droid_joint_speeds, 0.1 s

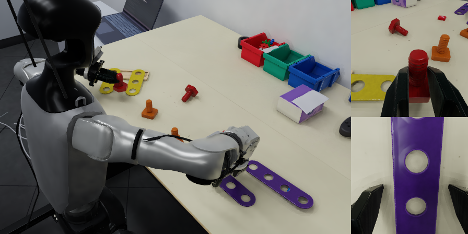R joints -72 -68 84 15 27 13 59, 294 -202 13, 0 25 -97, 100 -2 0, 72. L joints -10 68 -21 40 -69 -24 -73, 272 290 80, 65 -73 -24, -75 -67 1, 20. Camera -188 -595 708, 49 61 -63, 78 -63 0

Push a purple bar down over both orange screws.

[0.00, 0.01, 0.00, 0.01, 0.00, 0.00, -0.01, 0.64, 0.00, 0.00, 0.00, 0.00, 0.00, 0.00, 0.00, 1.00]
